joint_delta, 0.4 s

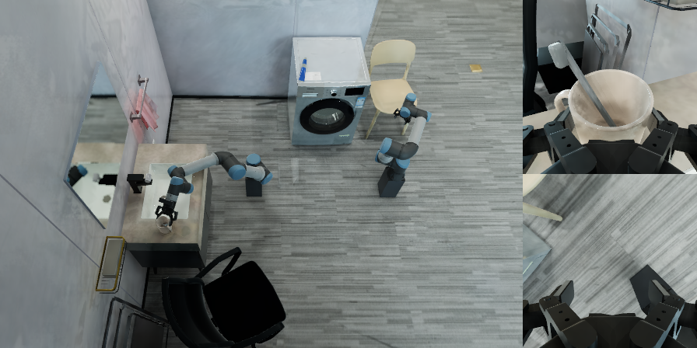R joints -205 -116 115 -88 -90 18, 331 -607 600, -2 1 -100, -68 -73 1, 85. L joints -54 -53 37 -130 -60 -18, -716 1155 871, -82 29 -49, 34 94 0, 79. Camera -1782 527 3286, 51 0 -86, 1 -100 0

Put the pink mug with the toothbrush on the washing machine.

L487441492571511492460
